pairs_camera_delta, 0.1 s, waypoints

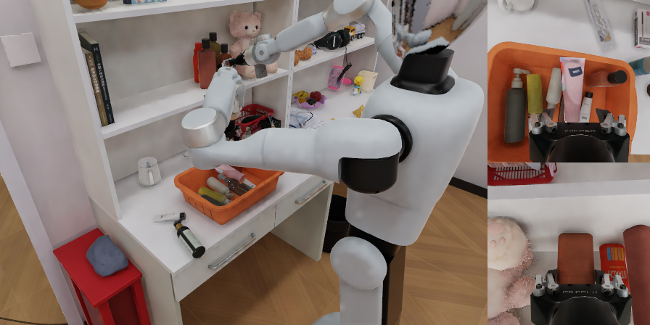R -87 -426 1496, -62 -4 79, -74 36 -57, 62. L -53 -37 1280, 0 69 73, 60 -58 55, 75. Camera 835, 0 -85 -53

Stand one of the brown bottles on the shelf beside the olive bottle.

R: position x=-1 y=+3 z=+7 rotation rx=-0.6 ry=+0.0 rz=+1.4 grip=-24 | L: position x=+0 y=+0 z=+0 grip=-2
